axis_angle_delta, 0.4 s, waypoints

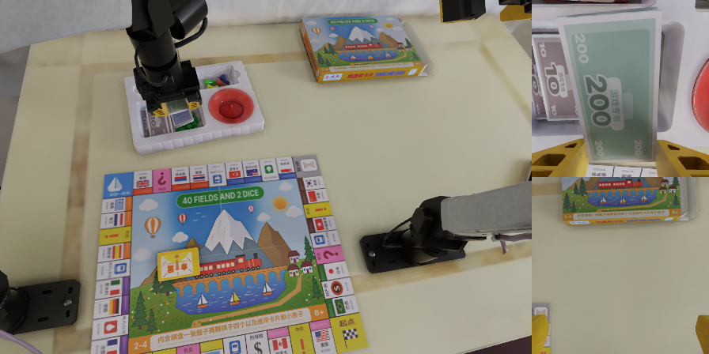R 277 -403 301, 46 -2 -89, -1 -100 2, 94. L 324 69 81, 8 -5 -100, 13 -99 6, 40. Camera -78 6 558, 43 -16 -89, -16 -98 10

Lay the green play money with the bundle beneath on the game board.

right rotation: -0.25 -0.97 -0.02 0.1
left position: -11.5 -5.2 0.9; rotation: 0.04 -0.01 -1.00 27.6; gripper: 3.5
